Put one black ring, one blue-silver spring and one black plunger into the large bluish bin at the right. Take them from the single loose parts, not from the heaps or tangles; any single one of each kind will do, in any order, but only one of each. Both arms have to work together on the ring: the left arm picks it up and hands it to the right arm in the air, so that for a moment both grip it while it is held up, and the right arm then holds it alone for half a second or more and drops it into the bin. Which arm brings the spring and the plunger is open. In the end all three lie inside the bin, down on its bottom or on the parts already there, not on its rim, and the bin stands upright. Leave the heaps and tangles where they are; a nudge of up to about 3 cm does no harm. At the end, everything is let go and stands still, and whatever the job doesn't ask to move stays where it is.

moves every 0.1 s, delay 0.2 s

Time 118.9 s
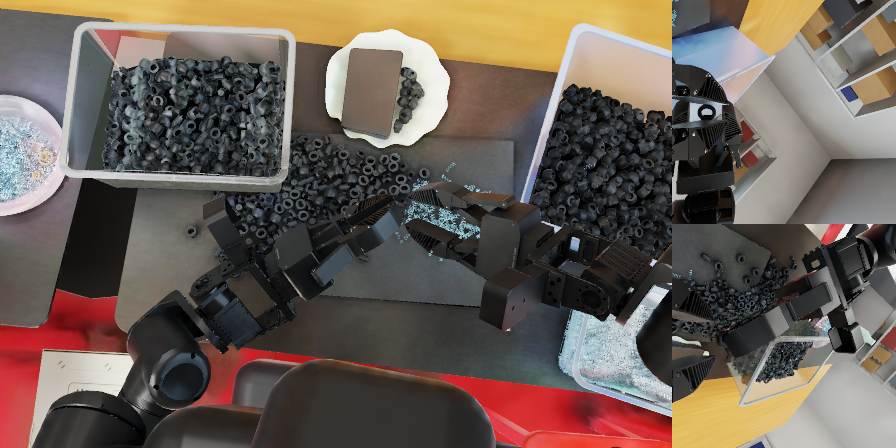C580 R525705290423550540502440580033e635653212 L520701290586481548517422439015e422711188

R495497499
R495498500
R495498500
R497498500501500500476
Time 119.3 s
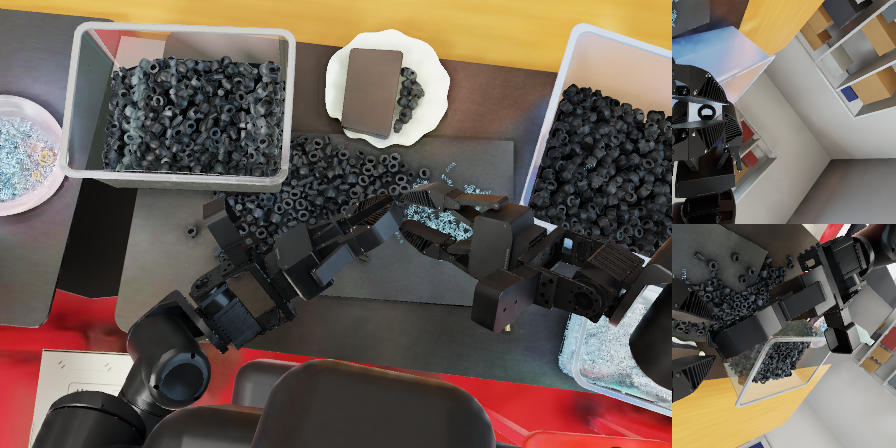C580 R523704290423550540502440580033e635653213 L520701290586481548517422439015e422711188

R499498500501500500476
R500499500500500500482
R500499500500500500494
R500499500500500500495
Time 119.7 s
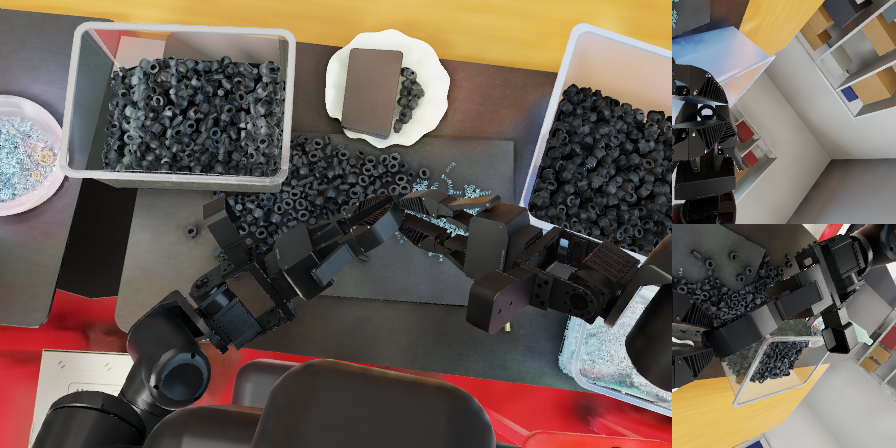C580 R522704290423549540502439579015e635654214 L520702290586481548517422439015e422711188

R500499500500500500495
R500500500500500500495
R500500500500500500505
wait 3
L500500500500500500522
L500500500500500500522
L500500500500500500518
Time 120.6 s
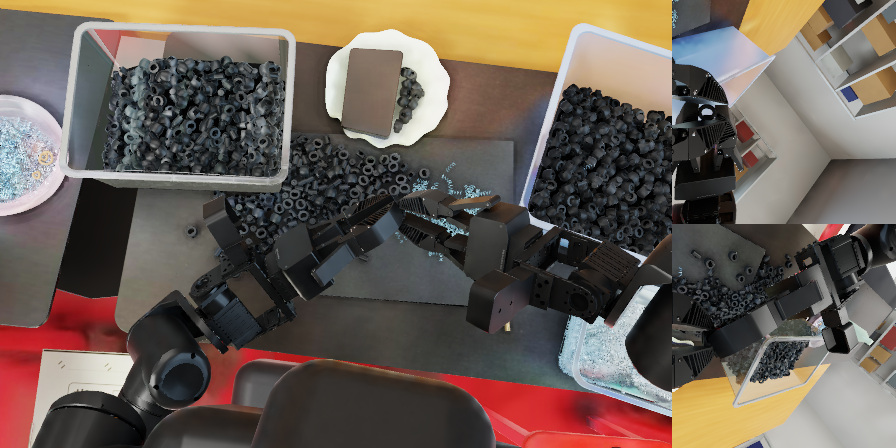C580 R522704290423550540502439579014e635653214 L520701290586481548517422439019e422711188

L500500500500500500507
hold
hold
hold
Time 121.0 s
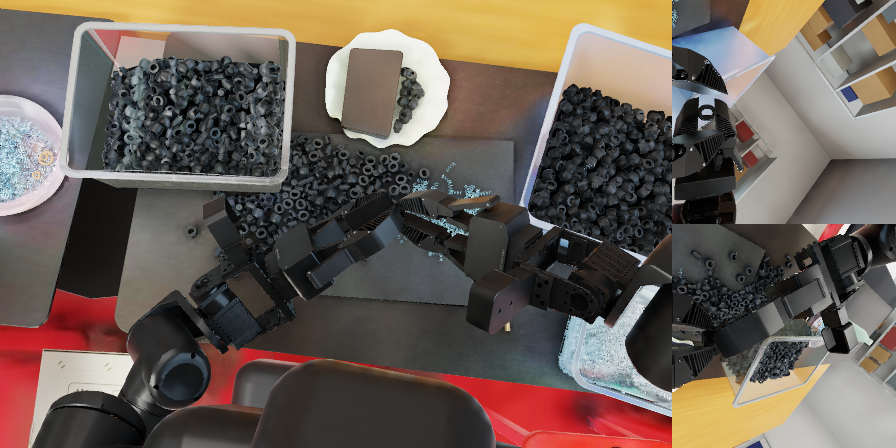C580 R522704290423550540502439579014e635653214 L520701290586481548517422439036e422711188

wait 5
R515501503499500499500
R529503506498499498500
R538504510
R525503507
R526502508496500495500
